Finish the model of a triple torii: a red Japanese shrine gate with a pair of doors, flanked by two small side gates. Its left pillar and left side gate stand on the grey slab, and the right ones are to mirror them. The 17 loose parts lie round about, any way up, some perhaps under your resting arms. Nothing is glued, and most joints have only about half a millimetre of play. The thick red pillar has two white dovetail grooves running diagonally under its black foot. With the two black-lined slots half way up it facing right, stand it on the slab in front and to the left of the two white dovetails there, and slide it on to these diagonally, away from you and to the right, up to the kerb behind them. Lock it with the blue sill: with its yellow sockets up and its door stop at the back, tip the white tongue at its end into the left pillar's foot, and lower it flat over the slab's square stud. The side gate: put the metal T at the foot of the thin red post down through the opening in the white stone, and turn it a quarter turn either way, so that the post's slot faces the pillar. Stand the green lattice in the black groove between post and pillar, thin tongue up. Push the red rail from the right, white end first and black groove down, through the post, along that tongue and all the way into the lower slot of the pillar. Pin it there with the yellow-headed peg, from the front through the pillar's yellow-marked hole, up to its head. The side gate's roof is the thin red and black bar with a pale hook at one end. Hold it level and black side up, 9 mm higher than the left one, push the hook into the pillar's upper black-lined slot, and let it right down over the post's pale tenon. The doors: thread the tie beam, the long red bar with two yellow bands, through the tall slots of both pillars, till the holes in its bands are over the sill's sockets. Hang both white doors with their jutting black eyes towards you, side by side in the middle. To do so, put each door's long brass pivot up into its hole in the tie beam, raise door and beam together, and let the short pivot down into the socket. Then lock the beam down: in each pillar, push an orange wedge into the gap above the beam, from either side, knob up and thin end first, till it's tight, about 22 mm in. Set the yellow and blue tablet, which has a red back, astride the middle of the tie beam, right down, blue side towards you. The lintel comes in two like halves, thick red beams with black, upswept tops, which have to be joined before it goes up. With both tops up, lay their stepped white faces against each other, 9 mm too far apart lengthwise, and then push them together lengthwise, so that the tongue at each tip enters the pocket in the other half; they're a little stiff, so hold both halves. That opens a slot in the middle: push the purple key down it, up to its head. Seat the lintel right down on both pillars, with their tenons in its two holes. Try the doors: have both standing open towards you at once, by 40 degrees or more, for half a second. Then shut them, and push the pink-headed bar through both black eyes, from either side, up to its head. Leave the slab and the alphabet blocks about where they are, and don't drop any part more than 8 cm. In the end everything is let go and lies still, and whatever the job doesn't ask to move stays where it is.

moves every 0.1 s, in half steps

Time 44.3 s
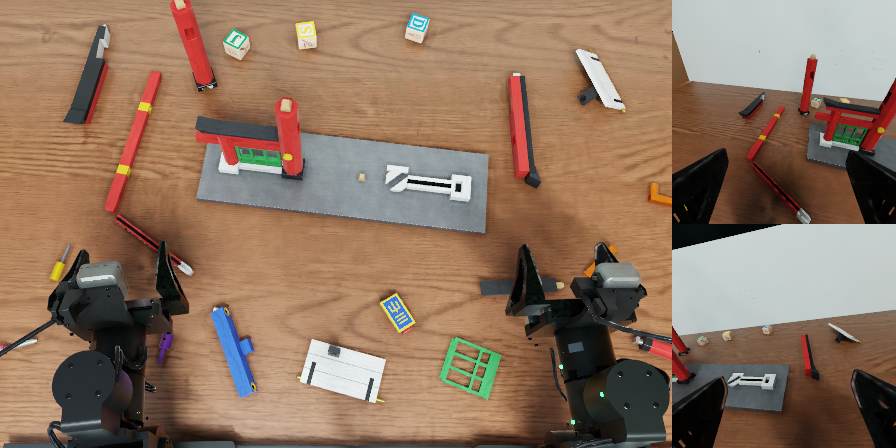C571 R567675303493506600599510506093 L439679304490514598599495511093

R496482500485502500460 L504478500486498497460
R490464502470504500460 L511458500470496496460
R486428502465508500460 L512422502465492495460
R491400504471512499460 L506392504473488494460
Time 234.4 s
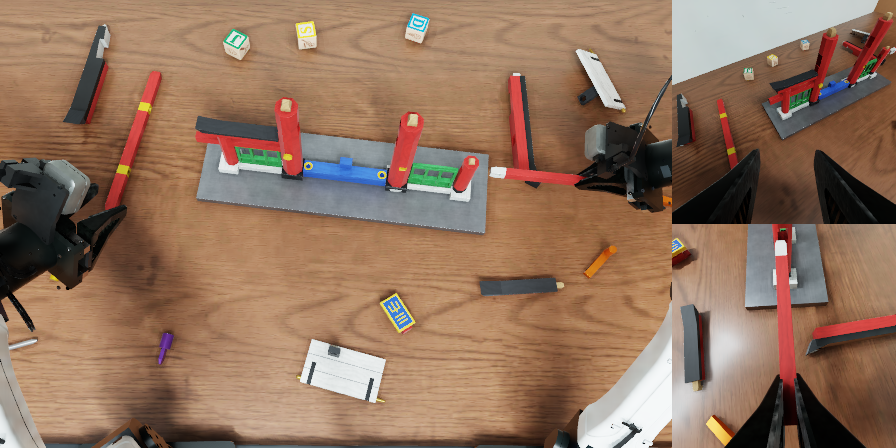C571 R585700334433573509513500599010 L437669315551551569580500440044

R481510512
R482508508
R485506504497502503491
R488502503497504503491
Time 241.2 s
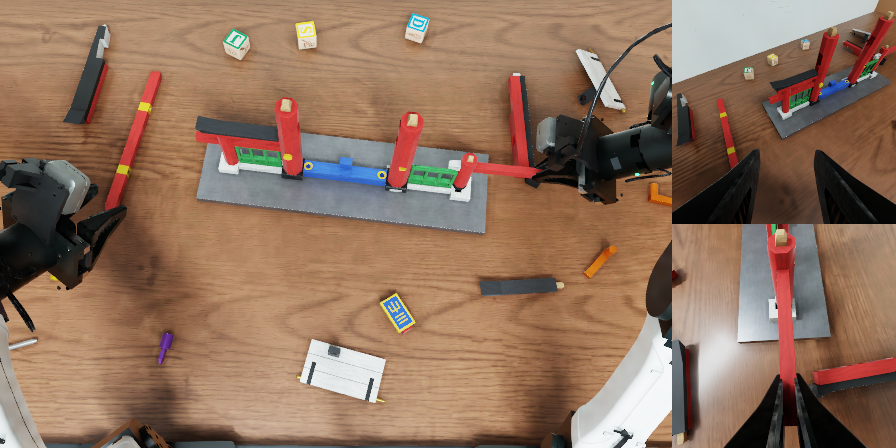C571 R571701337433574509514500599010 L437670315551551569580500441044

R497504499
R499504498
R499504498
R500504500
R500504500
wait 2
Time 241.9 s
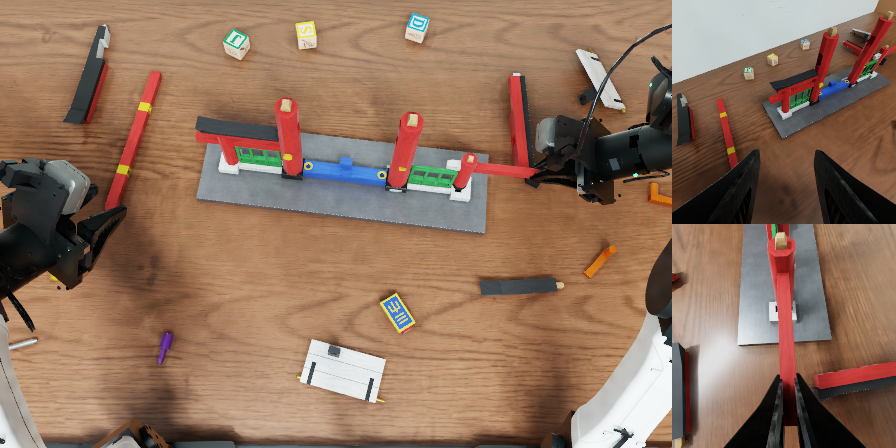C571 R570701337432573509513500599010 L437670315551551569580500441044

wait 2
R492502501
R482502503500500500500
R473502503
R468500503
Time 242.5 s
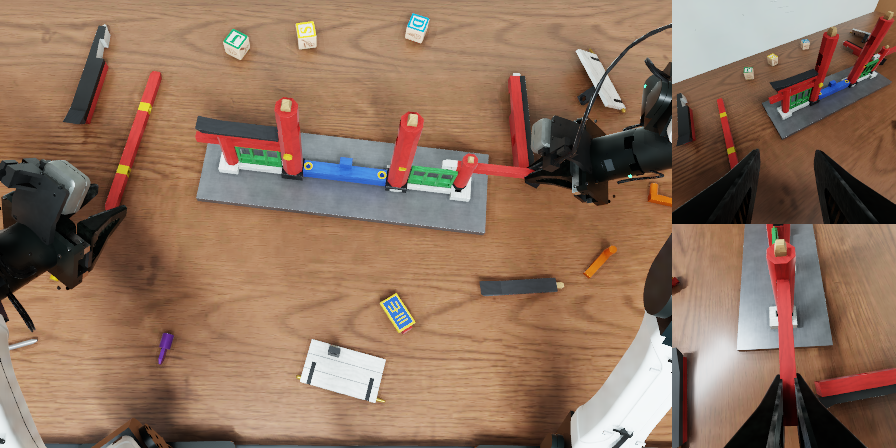C571 R568702337430571509513500599010 L437670315551551569580500441044

R468498503497500499500
R477496503
R479498502
R477498503499502494500
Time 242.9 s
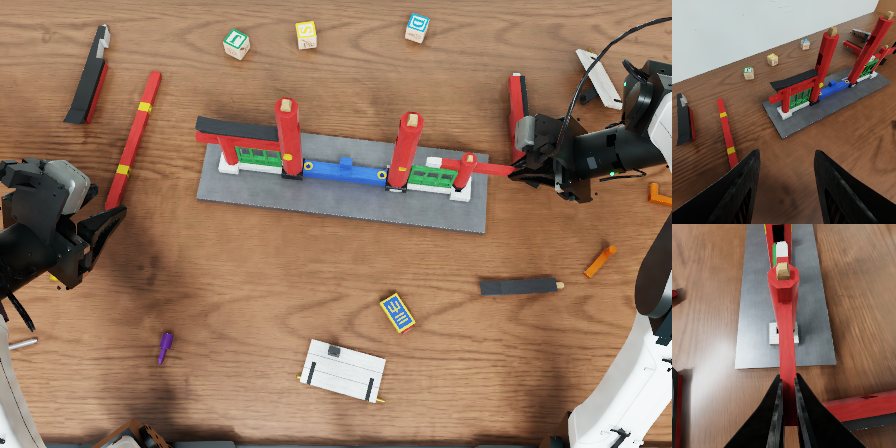C571 R563703338429569509513501599010 L437670315551551569580500441044

R478496499497502493500
R475496498497500493500
R471496499499498494500
R467496499499498494500
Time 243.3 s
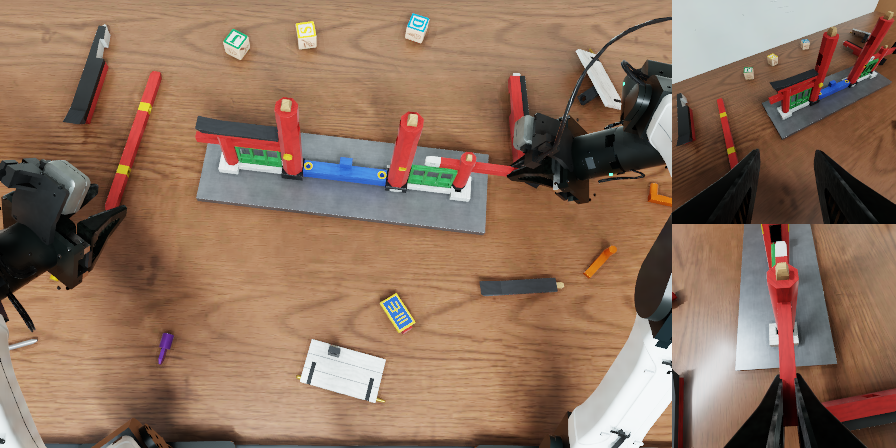C571 R563702338429570509515502599010 L437670315551551569580500441044

R461496499499496494500
R461496499
R459496500
R455496502
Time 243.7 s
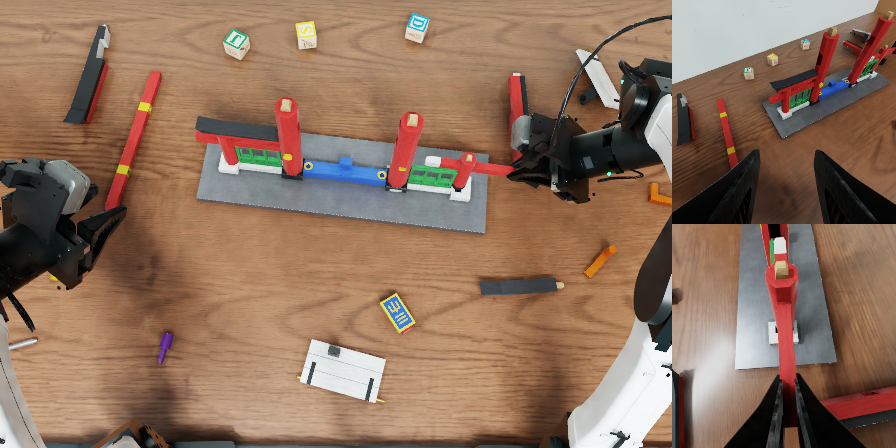C571 R563703338431572509515502599010 L437670315551551569580500441044

R455496502
R456496499
R456496499
R456496499500494504500
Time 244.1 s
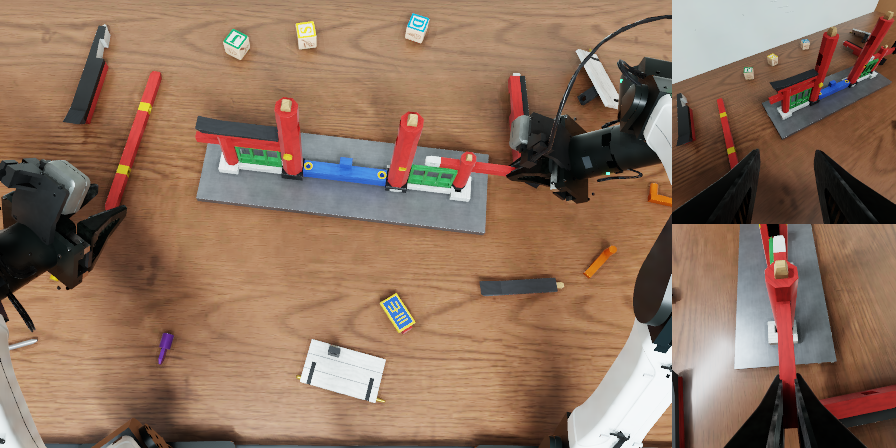C571 R563703338432573510515501599010 L437670315551551569580500441044

R456496499500494504500
R456496499500494504500
R456496499500494504500
R456496499500494504500
R456496499500494504500
R456496499500494504500
R457496501500494504500
R457496501500494504500
R457494501500494504500
R500500500500500500500
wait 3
R498496501498498496500
R499492498499498492500
R499494498499498492500
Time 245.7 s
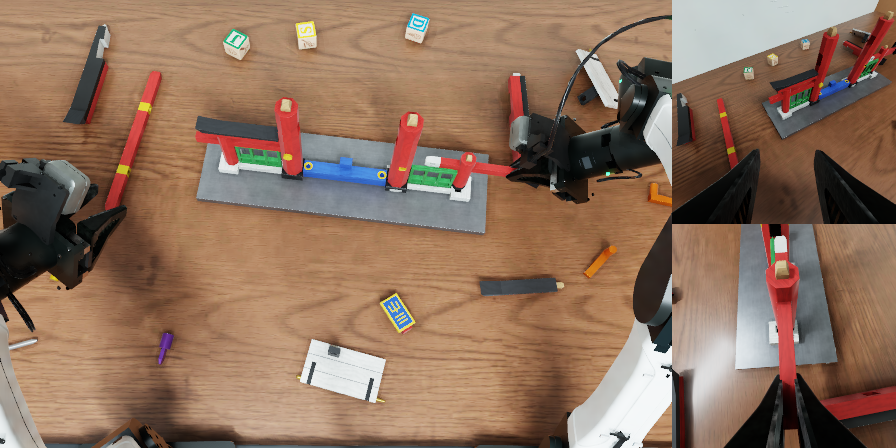C571 R563703338432573509515502599010 L437670315551551569580500441044

R500494500499498492500
R500494500499498492500
R500494500499498492500
R501494502499498492500
R501494502499498492500
R501494502501498493500
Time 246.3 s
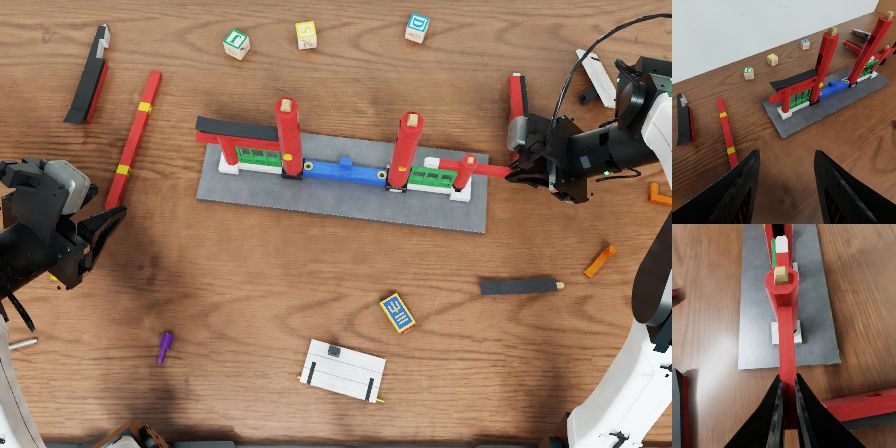C571 R562702338433574508514503599010 L437670315551551569580500441044

R504494505502500495500
R510496502
R510496502
R510496502
R510496502
R508496503
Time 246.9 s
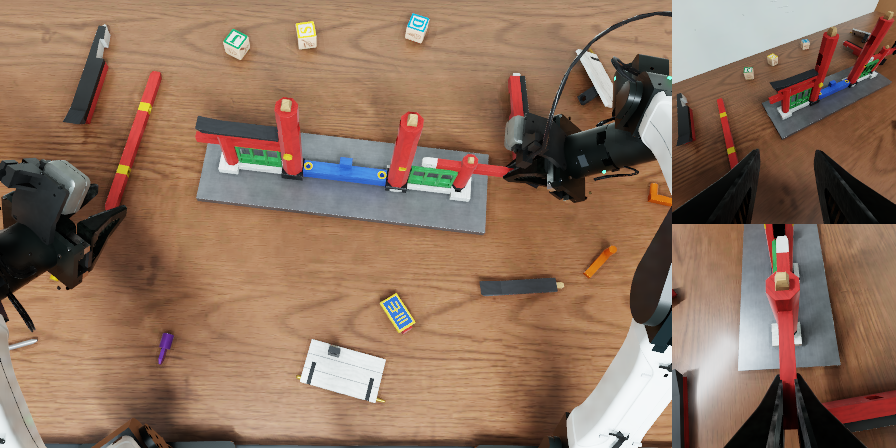C571 R562702338433574507514503599010 L437670315551551569580500441044

R508496503
R507496501
R502496504
R493496505
R487496506
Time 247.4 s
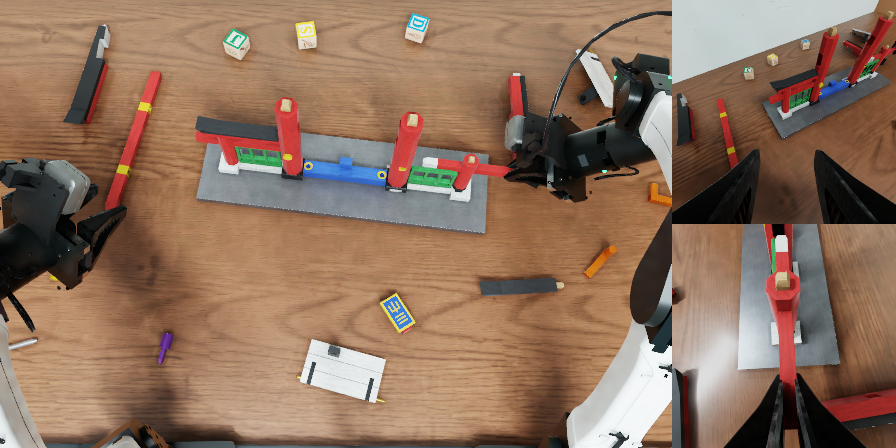C571 R562702338434575507514503599010 L437670315551551569580500441044

R487496506
R486496504
R488498503
R490498502
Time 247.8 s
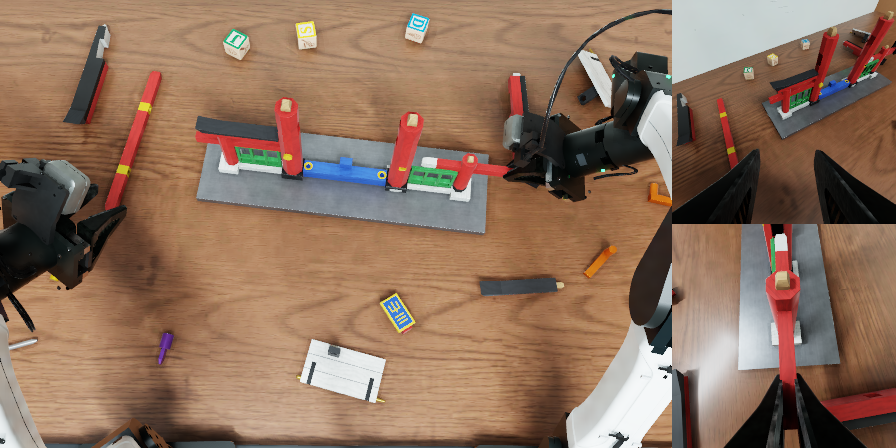C571 R561702338435576507514503599010 L437670315551551569580500441044

R488498503
R488498503
R490498502
R490498502
R493496499
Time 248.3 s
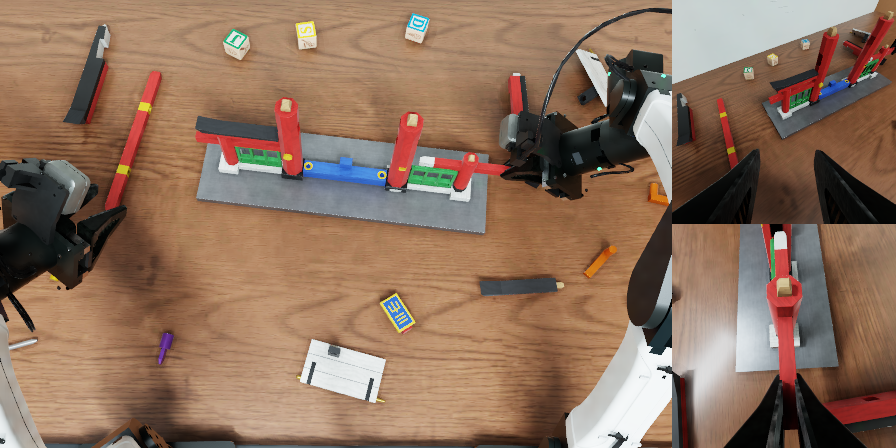C571 R561702338436576507514502599010 L437670315551551569580500441044

R497496497
R497496497
R497498499
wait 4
R494498501502500499500
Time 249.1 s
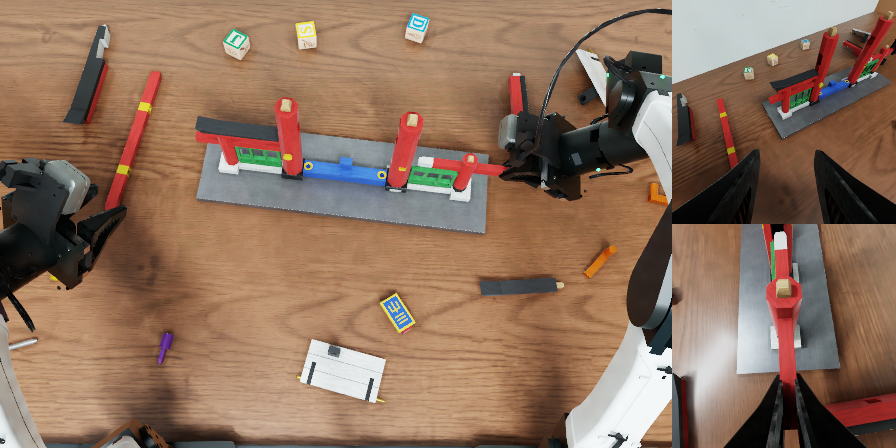C571 R560702338435576507514502599010 L437670315551551569580500441044

R488498503
R487498501
R484498503
R483496501500498496500
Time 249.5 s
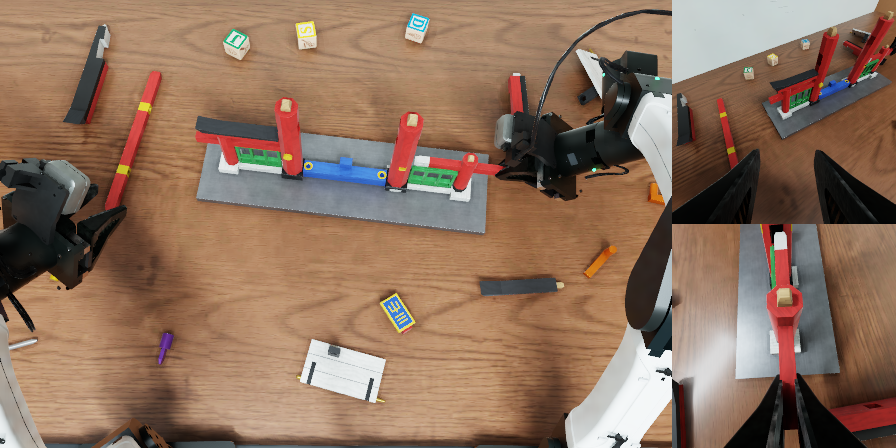C571 R559703338435575508514502599010 L437670315551551569580500441044

R483496501
R486496502
R489496500
R492496501
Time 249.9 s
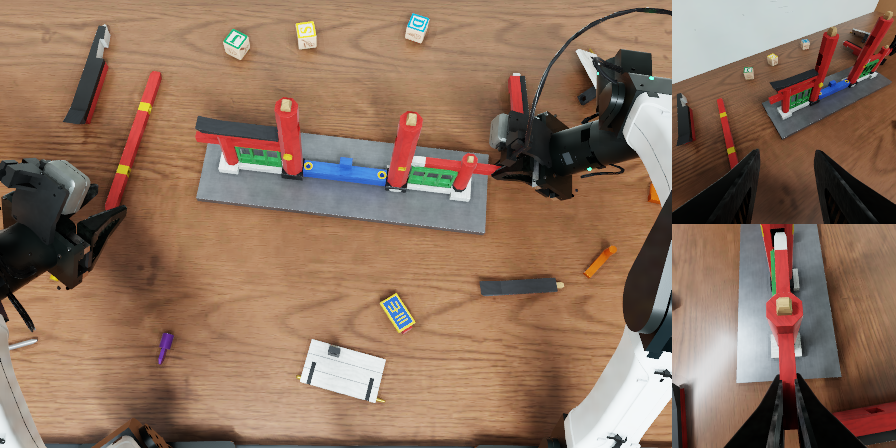C571 R558702338435576508514502599010 L437670315551551569580500441044

R492498501
R492496501
R492496501
R492498501
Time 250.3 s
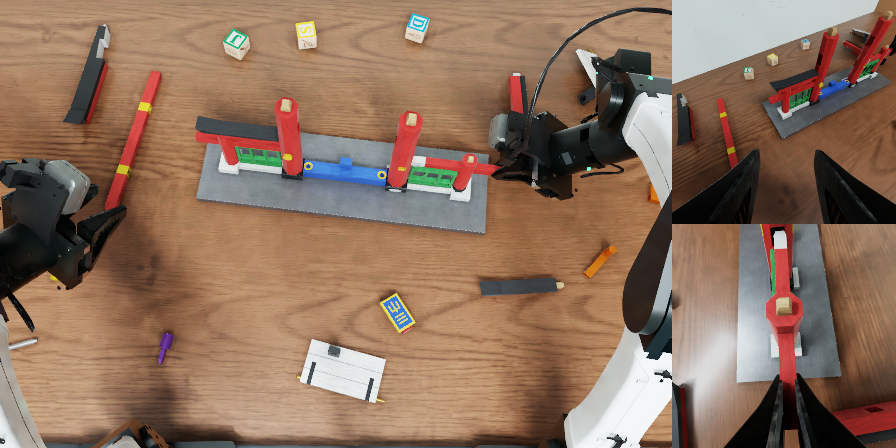C571 R558702338436577508514502599010 L437670315551551569580500441044

R492496501
R492498501
R492496501
R492498501
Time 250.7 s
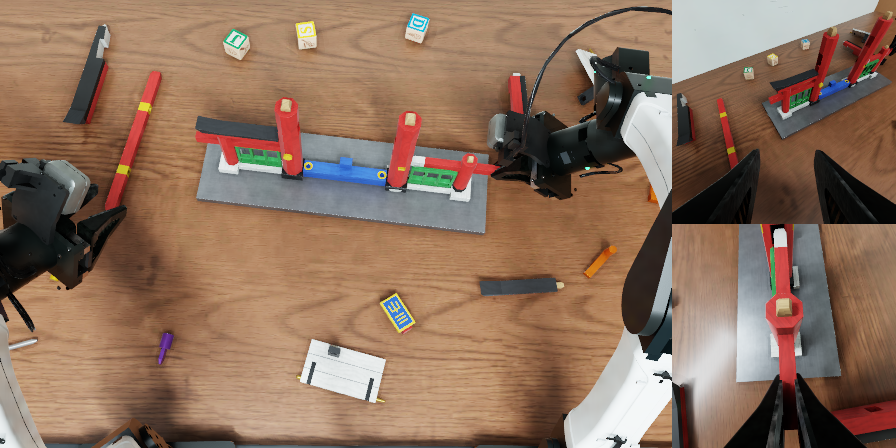C571 R557702338437578508514502599010 L437670315551551569580500441044

R494496502
R494498502
R494496502
R496496502
R496498502
R496496502
R496498502
R496498502
R496498502
R496498502
R496498502
R492498501500500500500
R490498502
R484496503501498497500
R479496502
R479496502
R475496502
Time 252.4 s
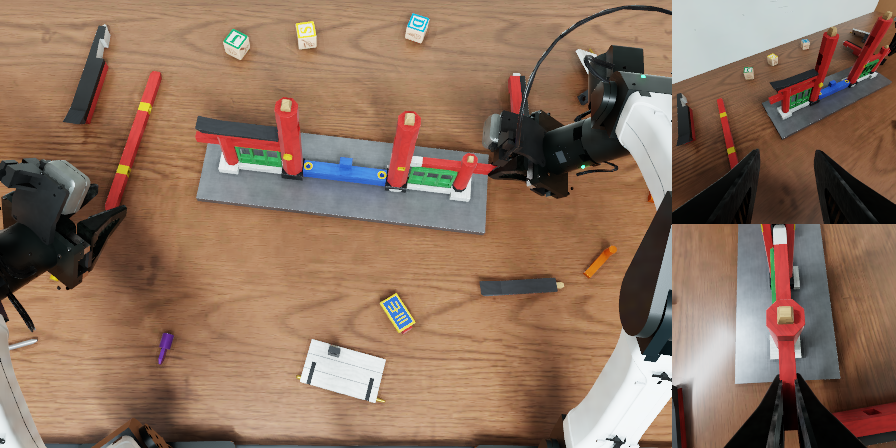C571 R556703339439579507513501599010 L437670315551551569580500441044

R468496503
R464496502
R464496502499500507500
R466496502499500509500
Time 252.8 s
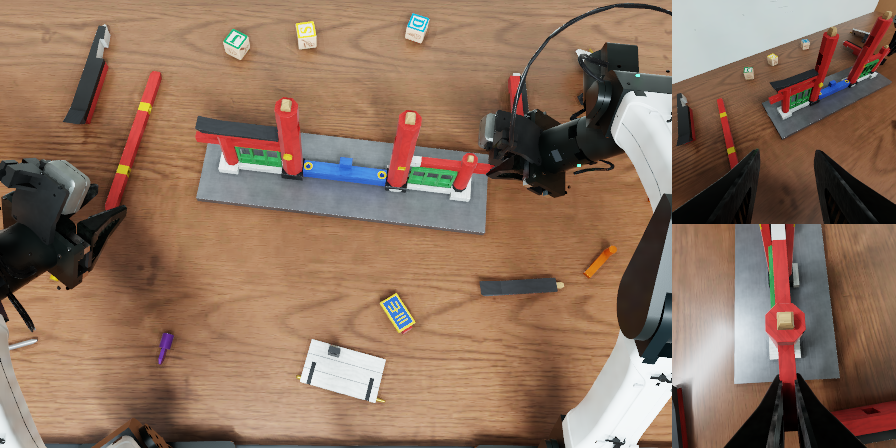C571 R556703339442581507514501599010 L437670315551551569580500441044

R468494501499500509500
R468494501500498511500
R468494501500498511500
R468494501500498511500
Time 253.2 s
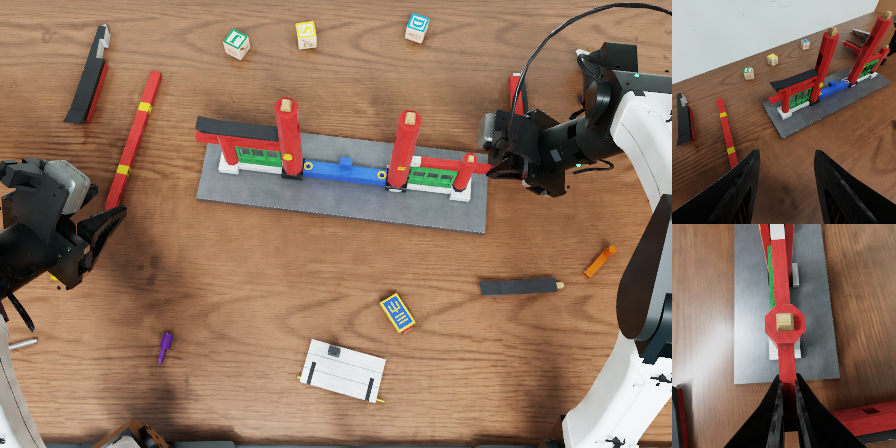C571 R556703339442581507514501599010 L437670315551551569580500441044

R468494501500498511500
R472494501500500511500
R483494501499502509500
R489496500499502509500
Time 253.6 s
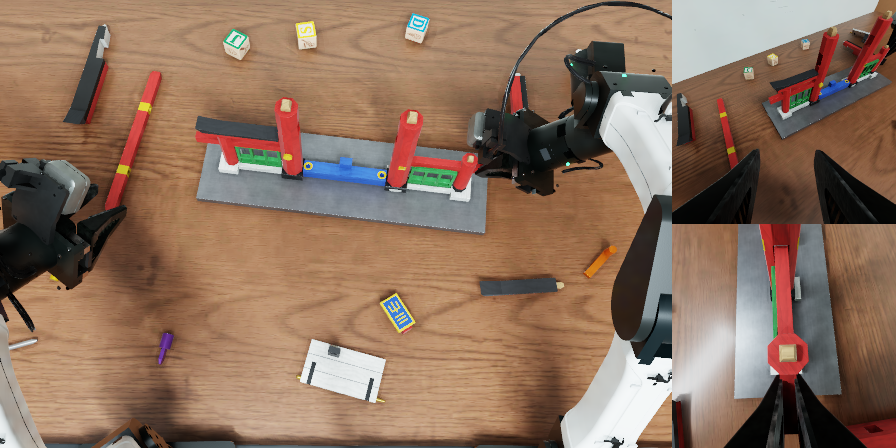C571 R552702339440579507513501599010 L437670315551551569581500441044

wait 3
R508500499
R517502499
R523502499501502506500
R529504496499502509500
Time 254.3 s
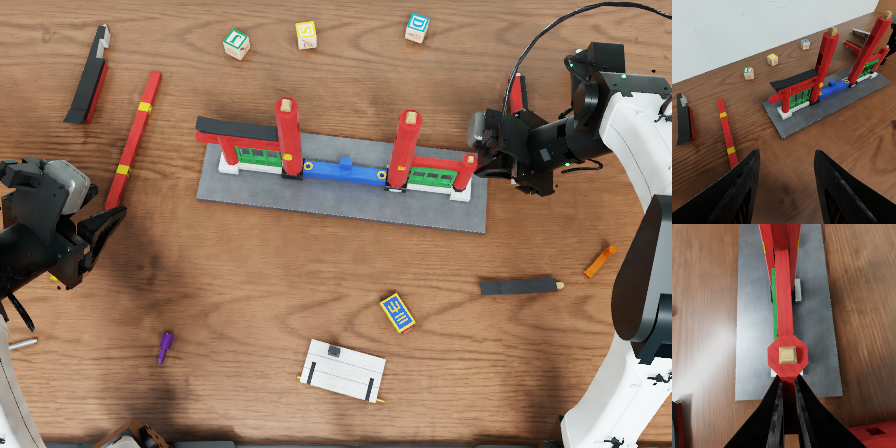C571 R552702339439579507513501599010 L437670315551551569581500441044

R535504496499502509500
R540506498501502508500
R542508497499502509500
R546508496499502507500
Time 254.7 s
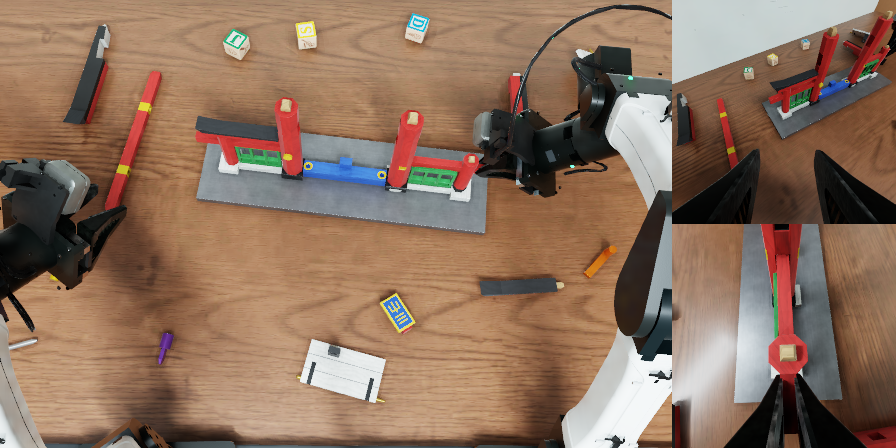C571 R552702339434574507512501599010 L437670315551551569581500441044

R546510496
R552510495499504498500
R557512495497504499500
R559512495497506497500
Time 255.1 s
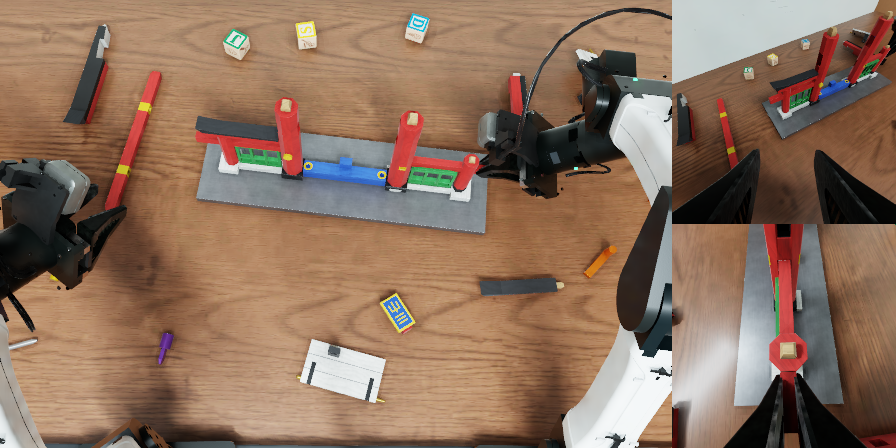C571 R552702339430571507511501599010 L437670315551551569581500441044

R554510494497504488500
R552508495494504476500
R552508495494504476500
R552508495494506476500
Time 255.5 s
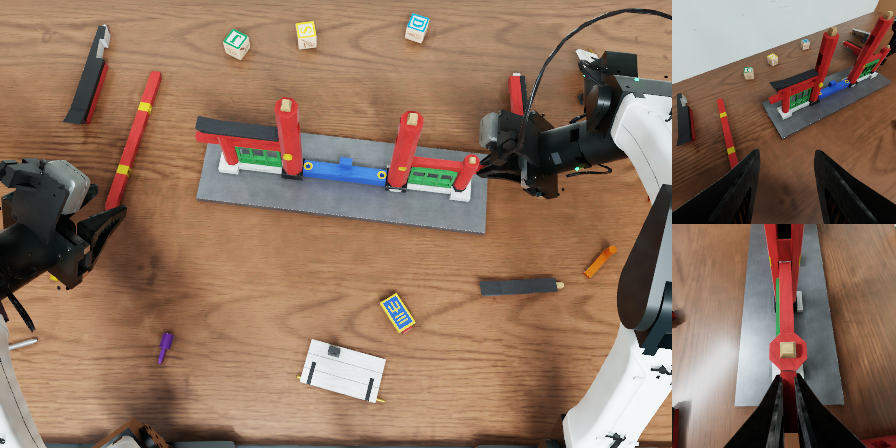C571 R552702339429570507511501599010 L437670315551551569581500441044

R552508495495506478500
R552508495495506478500
R552508495497504477500
R552508495497504477500
R550508496497504477500
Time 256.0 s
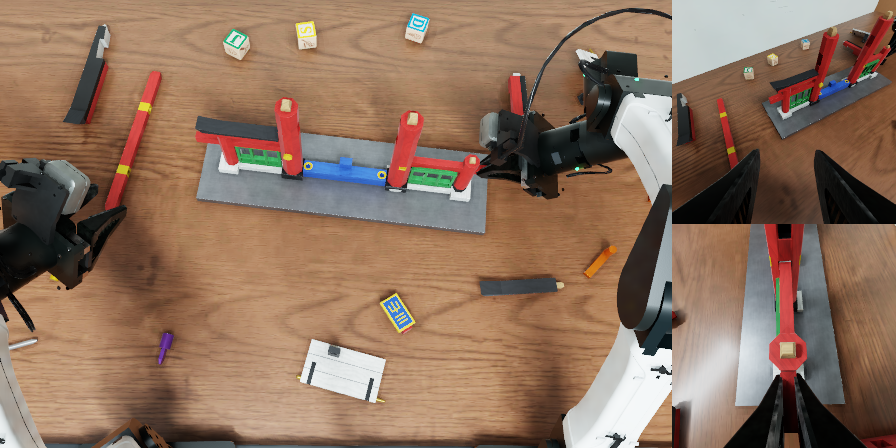C571 R552702339429570507511501599010 L437670315551551569581500441044

R550508496497504477500
R551508498497504477500
R551508498497504477500
R550508496498504479500
R551508498498504479500
R550508496498504479500
R500500500500500500500
hold
R506500499
R508500499
R507502501500502496500
R505504502499504492500
R507508501499506487500
R509510501498506486500
R509510496498504486500
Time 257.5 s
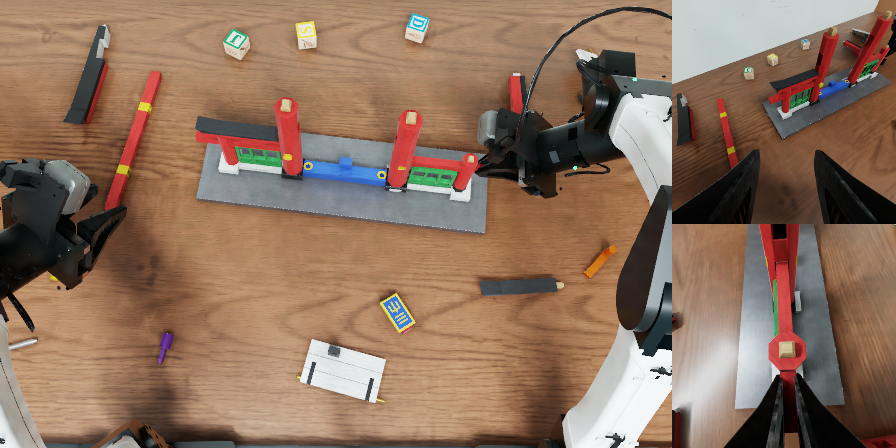C571 R552702339430571507513502599010 L437670315551551569581500441044

R512510497498504486500
R512510497498502486500
R512508497499502487500
R512508497501502487500
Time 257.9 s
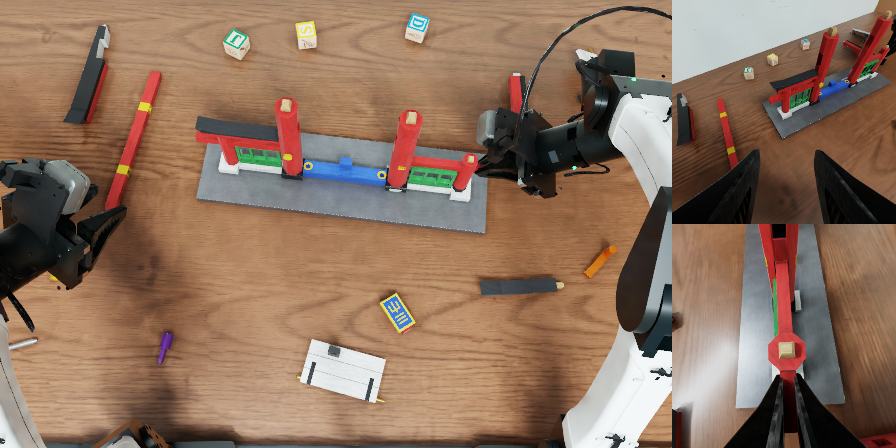C571 R552702339431572508513502599010 L437670315551551569581500441044

R512510497499502487500
R512508497498502490500
R510508498499502492500
R510508498499502494500
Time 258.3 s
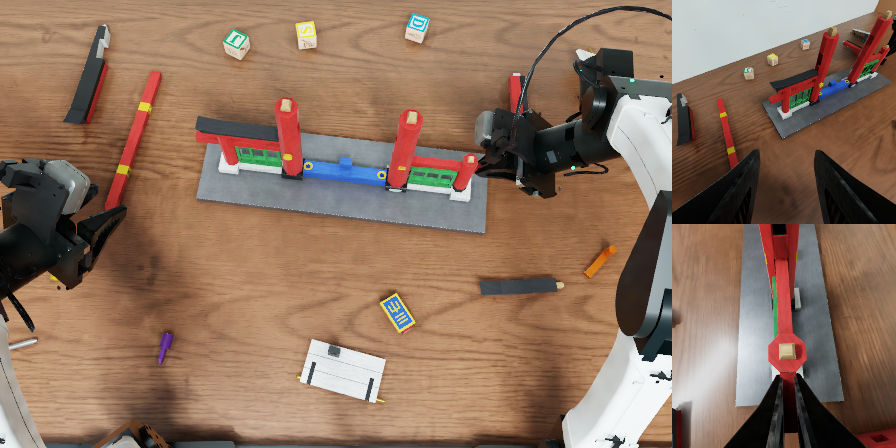C571 R552702339433574508514501599010 L437670315551551569581500441044

R510508498
R510508498
R508508499
R508508499
R508508499
R508508499
R508508499
R508508499
R506506498
R506506498
R506506498
R504506498
R504506498
R504506498
R504506498
R502506499
R502506499
R502506499
R502504499
R502504499
R502504499
R500504500
R502504499
R502504499
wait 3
R501502497
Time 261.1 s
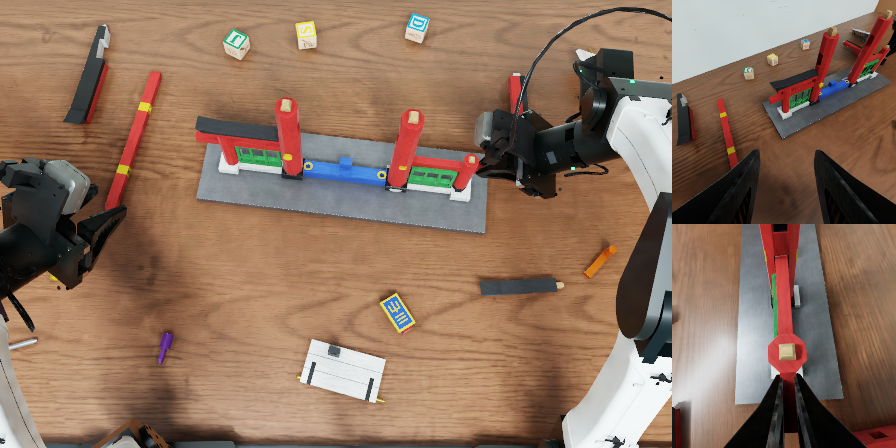C571 R552702339434574509514501599010 L437670315551551569581500441044

R501502497498498501500
hold
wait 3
R506500499
R513500501500500504500
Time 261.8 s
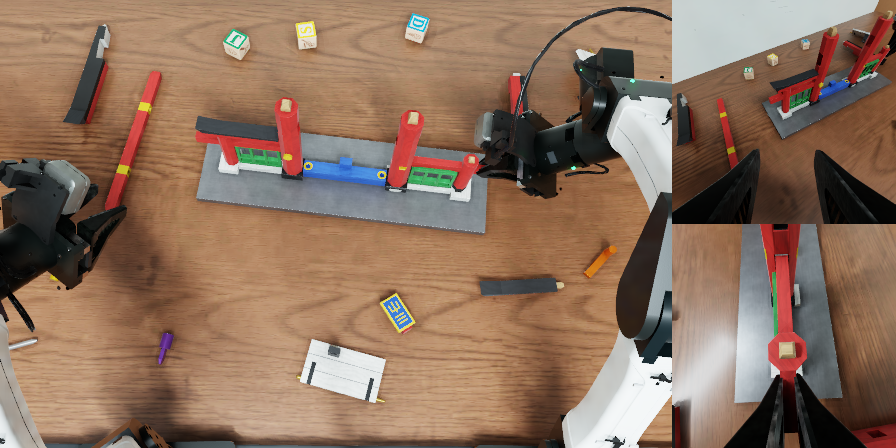C571 R552702339434575509513500599010 L437670315551551569581500441044

R516500502
R516502502
R513502501
R513502501
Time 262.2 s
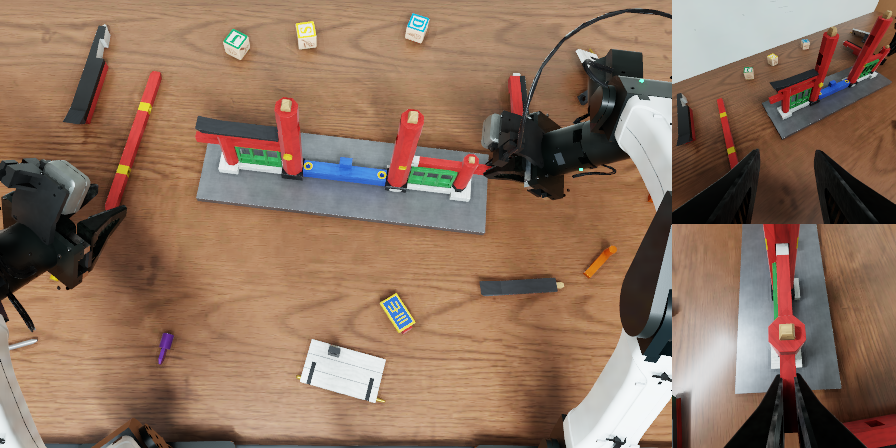C571 R555702339434575509513500599010 L437670315551551569581500441044

R514502503501502506500
R510502502501502506500
R503502503501502506500
R502502504
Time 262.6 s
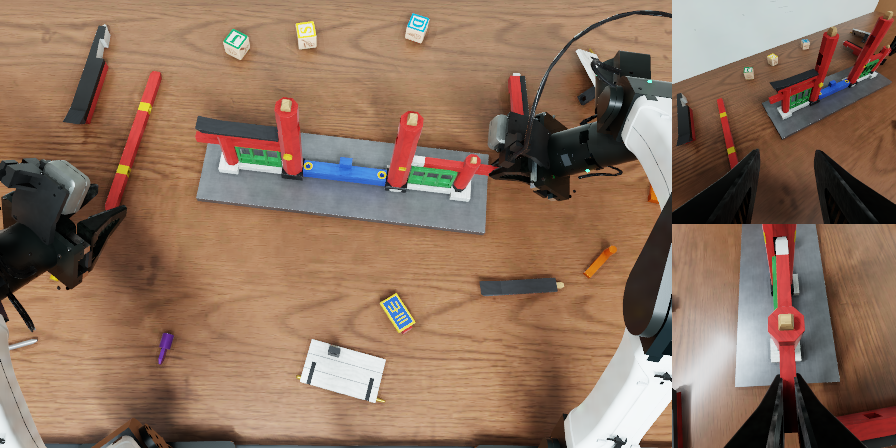C571 R557702338434575509513500599010 L437670315551551569581500441044

R499502503498502505500
R499502503498502505500
R499502503499502507500
hold
hold
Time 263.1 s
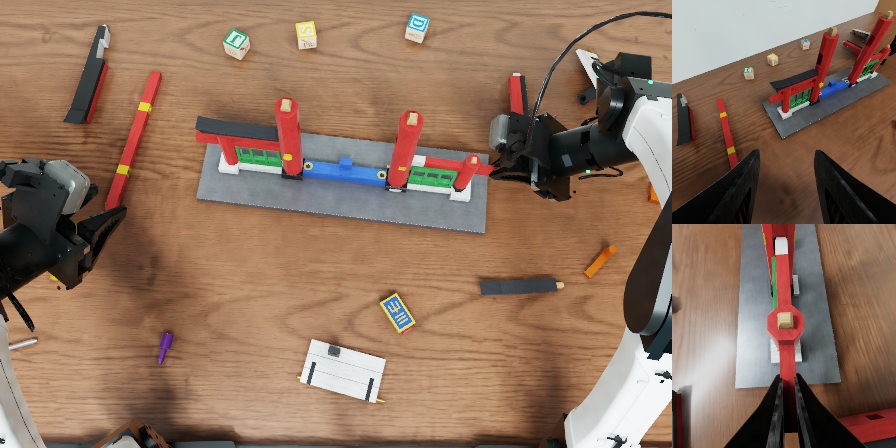C571 R557702338433574509514501599010 L437670315551551569581500441044

hold
hold
hold
R510502502
R518502501502498504500
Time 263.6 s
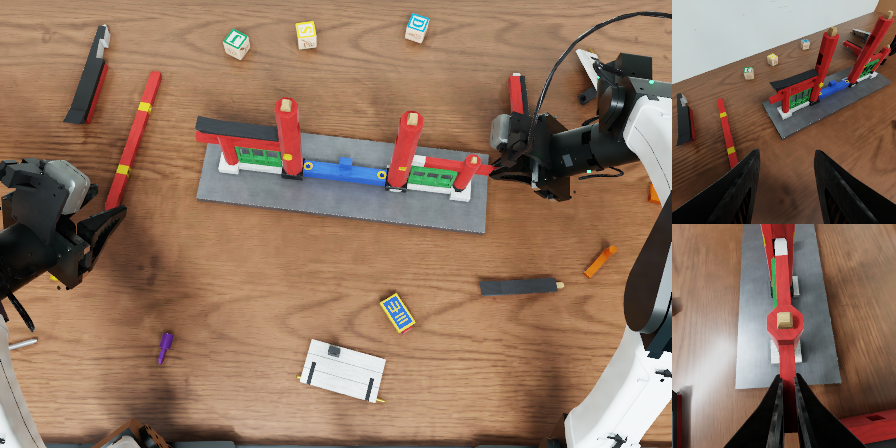C571 R557702338432572509514501599010 L437670315551551569581500441044

R526504500
R534504498503498501500
R540504498
R536504498505498496500
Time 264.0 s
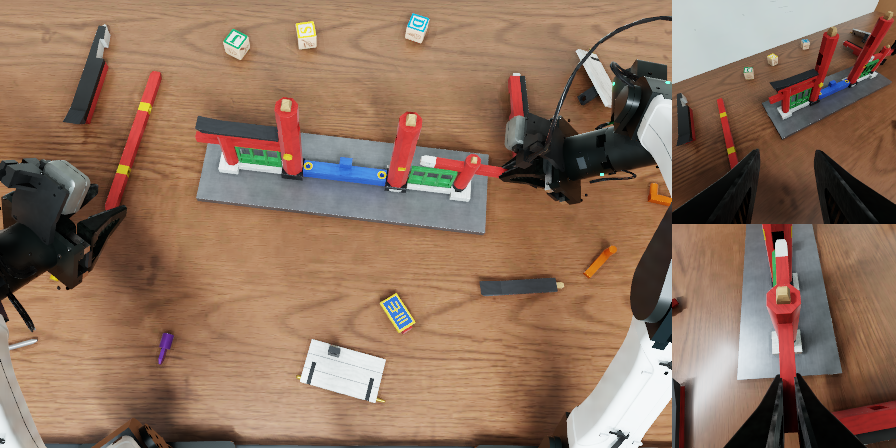C571 R560703338428569508514503599010 L437670315551551569581500441044

R532502499504498494500
R540502498503498492500
R549502497503500492500
R555500496504500489500
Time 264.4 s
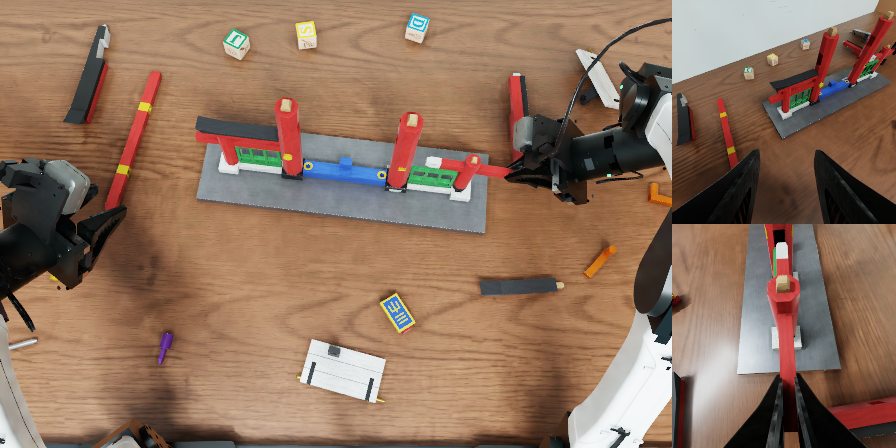C571 R563703337427568508513503599010 L437670315551551569581500441044

R552502495504500489500
R545502498504498489500
R537500499504496489500
R539500499504498489500
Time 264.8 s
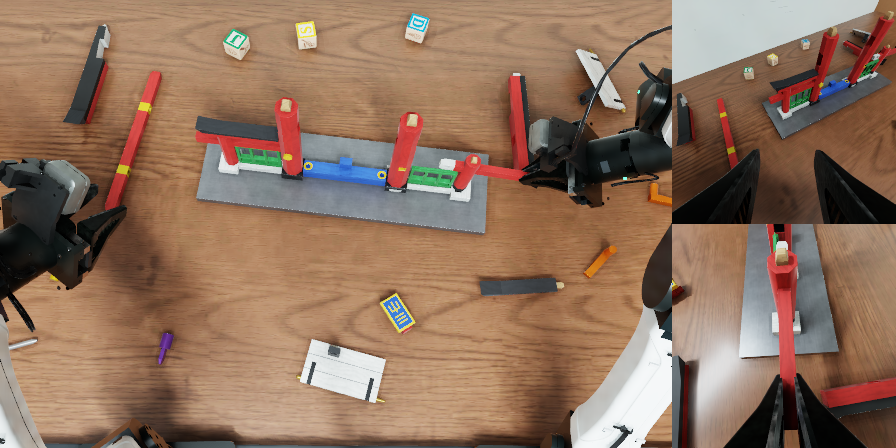C571 R567703337427568508513503599010 L437670315551551569581500441044

R539500499504498489500
R537500499504498489500
R532500499504498489500
R530500500504498489500
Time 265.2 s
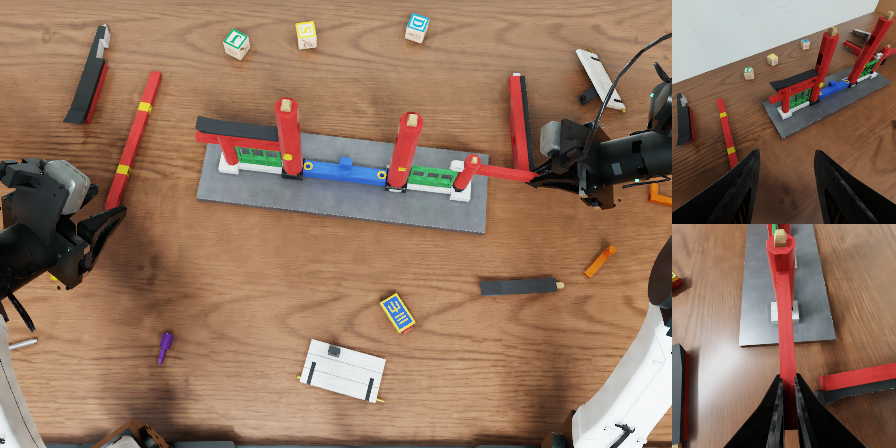C571 R571703336428569508514503599010 L437670315551551569581500441044

R528500499504498489500
R520498500502498490500
R516498502502498490500
R513498501502498490500
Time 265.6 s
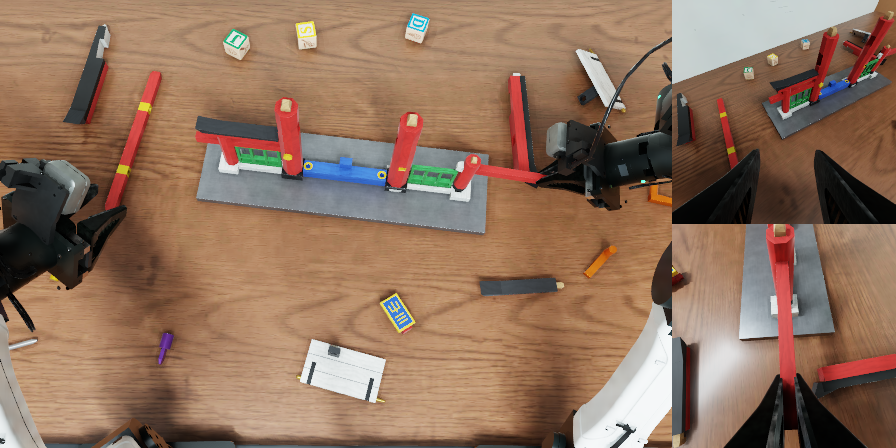C571 R573703336428569509514502599010 L437670315551551569581500441044

R512498502503498492500
R510498502503498492500
R508498503503498492500
R507498501501498493500
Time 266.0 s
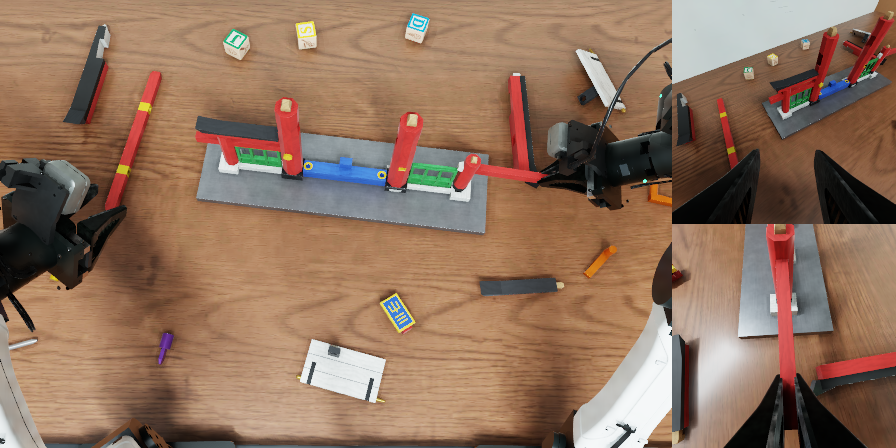C571 R574703336429570509514501599010 L437670315551551569581500441044

R504498500
R503498501
hold
R500496500
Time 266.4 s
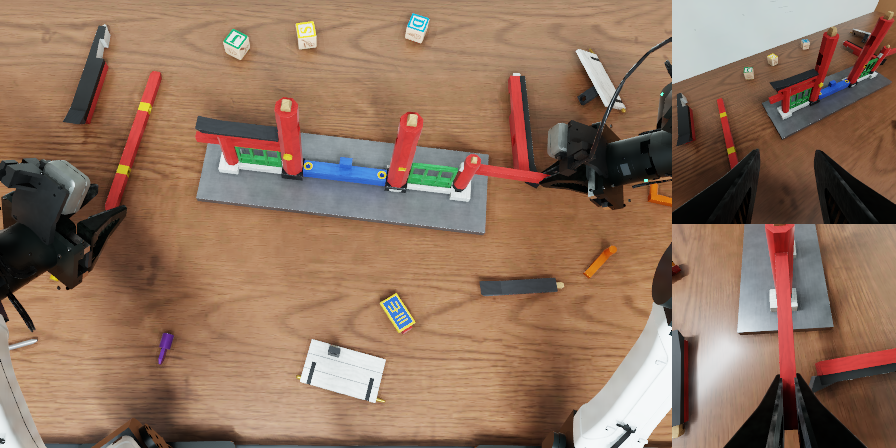C571 R574704336431571508513501599010 L437670315551551569581500441044

R498494501
R498494501
R498494501
R496494502
R498494501
R496488502501500493500
R494482502503498486500
R494478502501498482500
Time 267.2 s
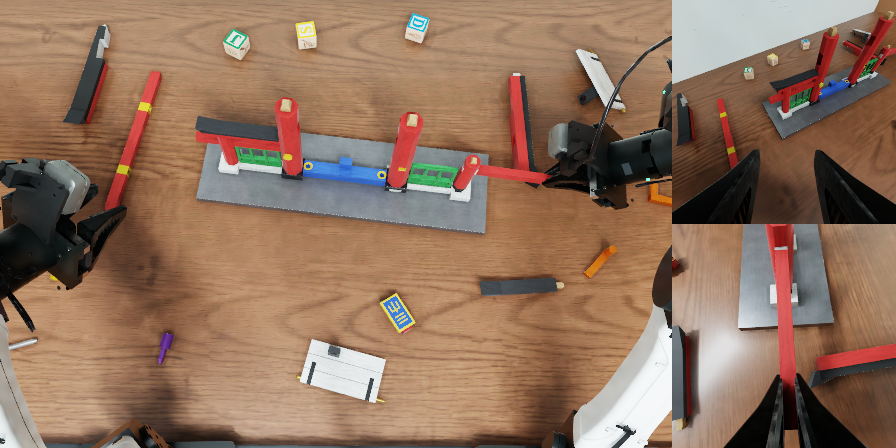C571 R575703336434575508513501599010 L437670315551551569581500441044

R492478501500500480500
R486484504502500488500
R488488503
R487494501
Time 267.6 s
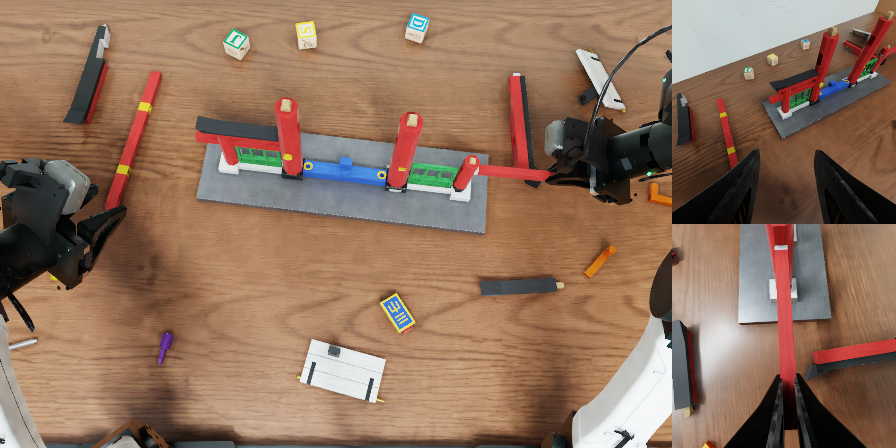C571 R576701336440579508513500599010 L437670315551551569581500441044

R487496501
R487496501
R487496501
R487496501
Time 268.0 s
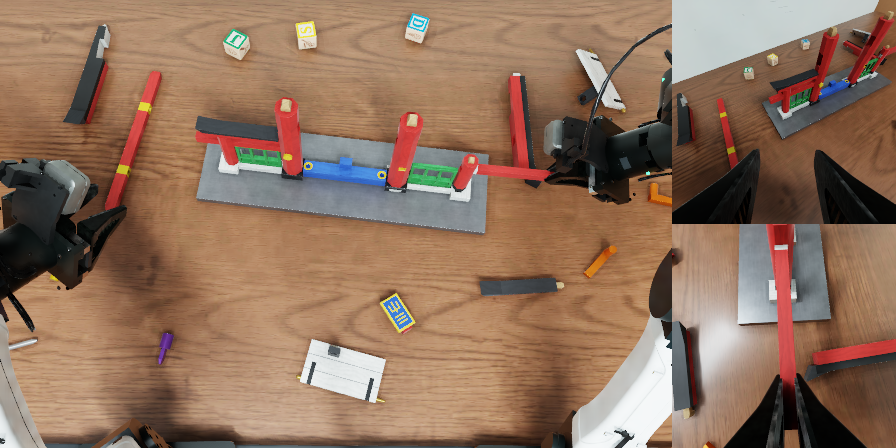C571 R575701336440580508513500599010 L437670315551551569581500441044

R489496500
R493496499
R495498498
R495498498
R495498498
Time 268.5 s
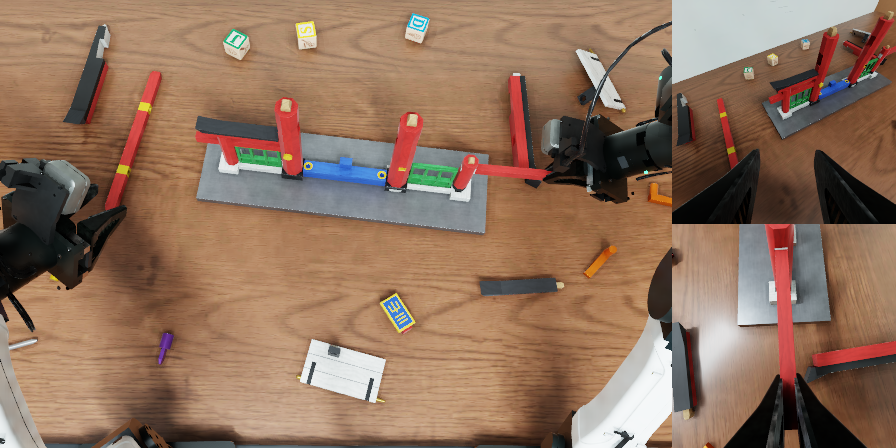C571 R575701336440580508513500599010 L437670315551551569581500441044

R495498498
R496498500
R496498502
R496498502
R496498502
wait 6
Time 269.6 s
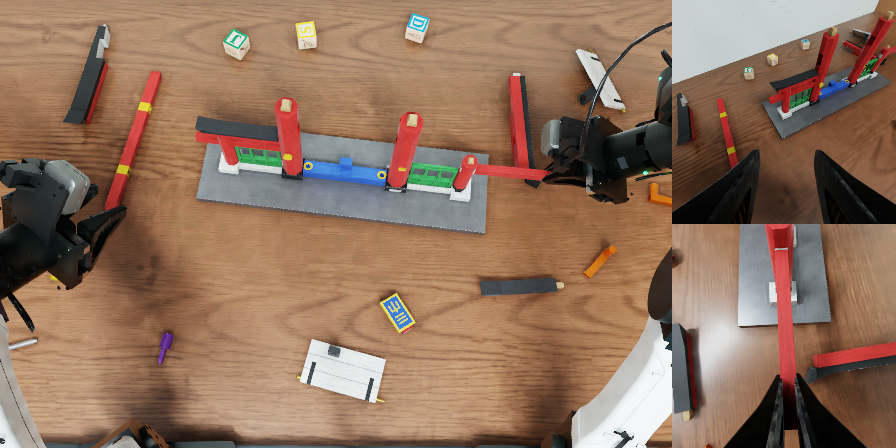C571 R575701336440579508513500599010 L437670315551551569581500441044

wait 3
R497498499
R494496496498500501500
R492498497
R491498499
R489498500
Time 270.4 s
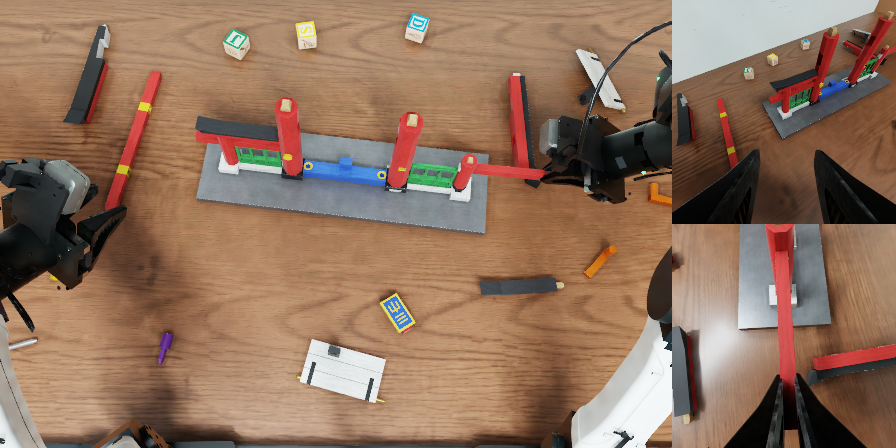C571 R574701336439579508513500599010 L437670315551551569581500441044

R489498500
R491498499
R496498500
R499496498
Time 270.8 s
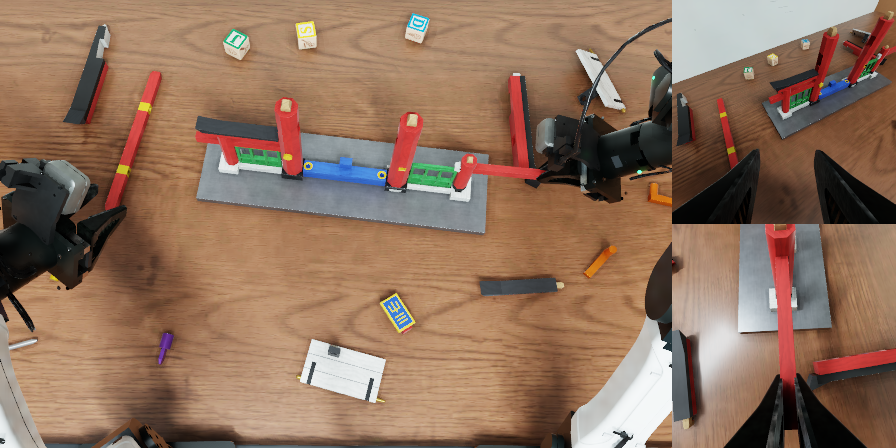C571 R573701336439579508513500599010 L437670315551551569581500441044

R499496498
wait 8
R496502500499500503500
R491502499500500504500
R489502500501500506500
